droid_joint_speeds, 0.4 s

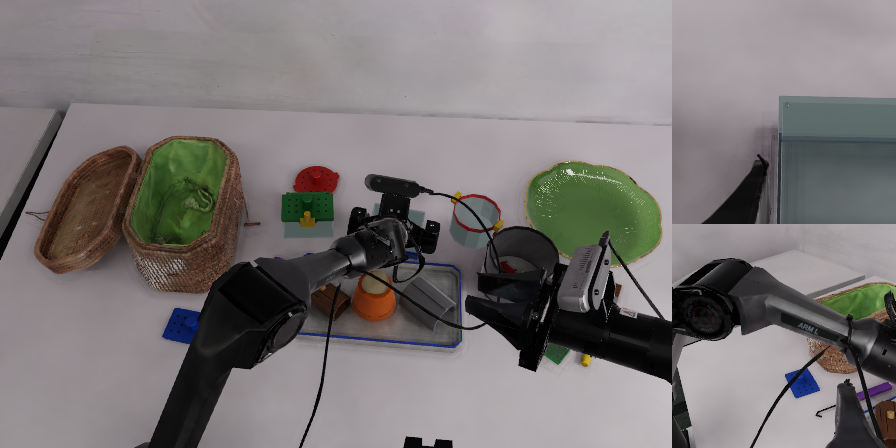R joints 10 47 -43 78 56 -74, 176 -83 346, 40 90 -18, 89 -43 -15, 32. L joints -37 128 -94 49 27 -67, 494 -7 55, 70 -13 -71, -18 -98 0, 99. Camera -217 56 957, 62 4 -78, 6 -100 0

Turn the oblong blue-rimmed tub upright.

[0.00, 0.00, 0.00, 0.00, 0.00, 0.00, 0.68, 0.00, -0.01, 0.02, 0.06, -0.02, -0.07, 0.40]
